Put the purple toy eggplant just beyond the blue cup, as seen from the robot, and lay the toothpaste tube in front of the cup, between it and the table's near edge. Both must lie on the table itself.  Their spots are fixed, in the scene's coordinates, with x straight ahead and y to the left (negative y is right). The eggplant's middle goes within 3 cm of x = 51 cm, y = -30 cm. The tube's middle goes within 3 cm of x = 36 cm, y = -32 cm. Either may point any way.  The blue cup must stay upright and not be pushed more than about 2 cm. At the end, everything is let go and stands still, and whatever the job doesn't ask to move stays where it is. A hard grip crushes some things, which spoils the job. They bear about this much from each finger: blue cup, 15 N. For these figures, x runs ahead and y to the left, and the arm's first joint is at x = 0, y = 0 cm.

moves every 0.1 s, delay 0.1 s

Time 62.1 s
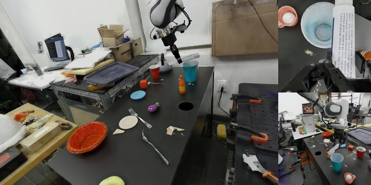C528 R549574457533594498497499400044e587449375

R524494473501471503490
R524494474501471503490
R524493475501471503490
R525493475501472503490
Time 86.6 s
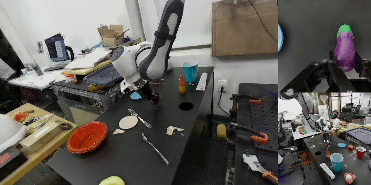C528 R498604414528590533572502431035e563463368

R520448511
R519464507497501499490
R515481502496501499490
R511494497496501498490
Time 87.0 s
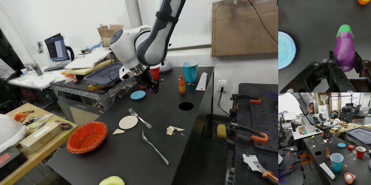C528 R501591418528590534572504431035e568456366

R507502494496500498490
R504503494496500498490
R502502495496500499490
R501501496497501499490
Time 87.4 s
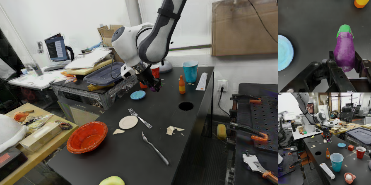C528 R503591417529590532572502431035e570455366

hold
hold
R498500501
R498500502
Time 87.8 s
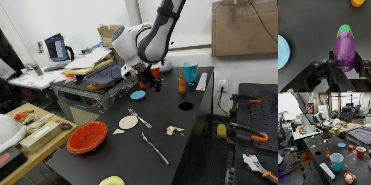C528 R503591416529591530572500430035e570455366

R497500502
R497500501
R498500501
hold
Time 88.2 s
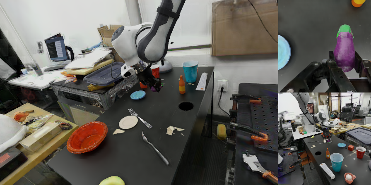C528 R503591417529591530572500430035e571454366

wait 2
R506490508
R513479516500499500490
R521475527
R529472534500498501490
R534474535
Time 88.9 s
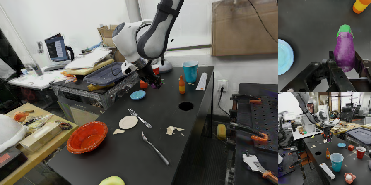C528 R505586423529591530572500431035e573453367

R538482534500498500490
R539488532
R537493531501497502490
R527496521501497502490
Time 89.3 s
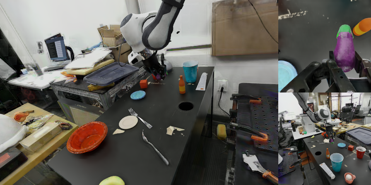C528 R515582435531590530573498431035e578451369

R527499522501497502490
R528500525502496502490
R531502531502496502490
R526501525502496502490
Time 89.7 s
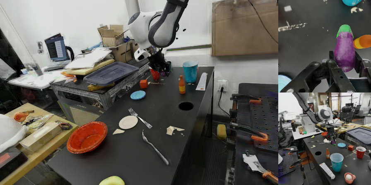C528 R523583442530591529573498432035e581450371

R526506525502496502490
R525512525502496502490
R527518528502496502490
R520517522502496501490
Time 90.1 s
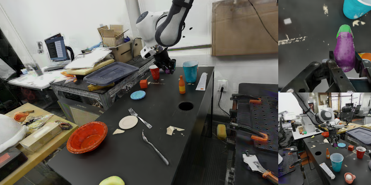C528 R530585450529591530574498433035e582451373

R518526521502496501490
R515533519502496501490
R515540521502496501490
R511532516502497502490
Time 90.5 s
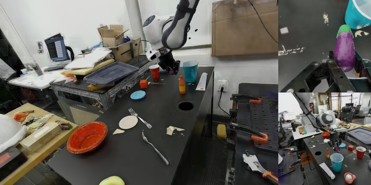C528 R536592456529591530575498434035e582453377

R509532517502498502490
R506529516502499502490
R504527516503499502490
R503526516503499502490
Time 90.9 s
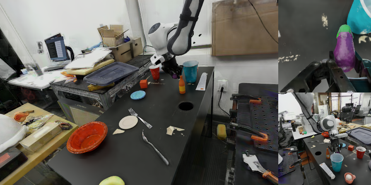C528 R540600459529591530576497435035e580457382

R502522514503499502490
R501519511503499502490
R500516510503500502490
R499515508503500502490
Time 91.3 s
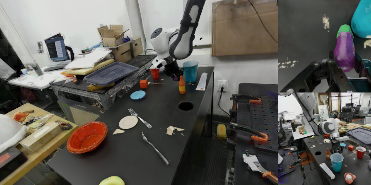C528 R541606461529591530576497436035e579461385

R499514508503500502490
R499514508503500502490
R500514508503500502490
R499512507503500502490
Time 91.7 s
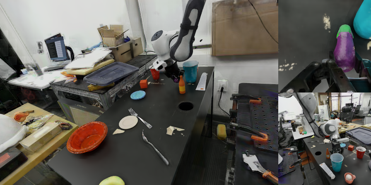C528 R542608462529591530576497435035e578463386

R499509506503500502490
R498507505503500502490
R498505505504500502490
R498504505504500502490
